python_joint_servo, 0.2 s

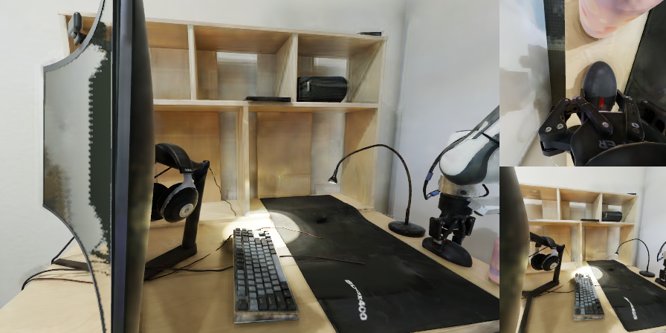R joints -59 40 30 -114 -33 147 -12, 526 -278 27, 1 1 -100, -7 100 1, 63. Camera 18 407 375, 97 -16 -16, -16 -99 0
arm.servo_j([-1.025, 0.700, 0.522, -1.998, -0.570, 2.567, -0.217])
arm.gripper.move(0.063)

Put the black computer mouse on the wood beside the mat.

arm.servo_j([-1.012, 0.710, 0.510, -1.987, -0.582, 2.559, -0.209])
arm.gripper.move(0.023)
